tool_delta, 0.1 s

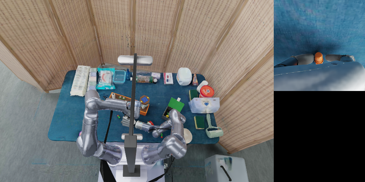R -42 1318 508, 1 91 41, -100 0 2, 24, tips -11 100 117, -23 128 134, -28 82 85, -45 82 78, -63 85 73. L -34 1041 423, -5 84 -54, 0 54 84, 25, tips -5 93 119, 14 120 146, 16 84 79, 34 89 74, 51 88 66. Camera 1331, 2 85 52, 100 -3 0

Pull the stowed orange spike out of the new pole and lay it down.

R497500502500504500507t500500499i500499500 L500500500500500500475t500500500
